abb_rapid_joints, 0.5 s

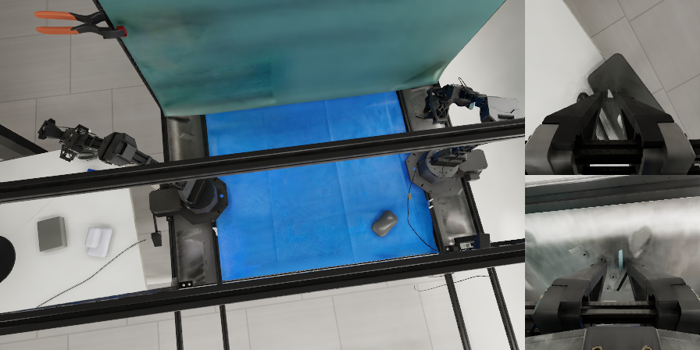R joints -103 2 51 0 37 82, 244 -522 15, 0 0 -100, -100 8 0, 19. L joints 150 40 -11 -1 40 1, 287 960 10, 18 29 -94, 87 -50 1, 16. Camera -309 268 1396, 26 -4 -96, -13 -99 0
T_ROB_R: MoveAbsJ [-102.7,1.8,51.1,0.4,36.9,81.6], vmax, fine, tool0;
T_ROB_R: g_MoveTo 18.5;
T_ROB_L: MoveAbsJ [149.8,40.4,-10.7,-0.9,40.1,0.5], vmax, fine, tool0;
T_ROB_L: g_MoveTo 15.6;

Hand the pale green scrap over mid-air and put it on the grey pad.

T_ROB_R: MoveAbsJ [-103.1,2.7,51.5,0.6,36.4,81.0], vmax, fine, tool0;
T_ROB_R: g_MoveTo 18.3;
T_ROB_L: MoveAbsJ [149.7,40.4,-11.1,-0.8,40.4,0.4], vmax, fine, tool0;
T_ROB_L: g_MoveTo 16.1;
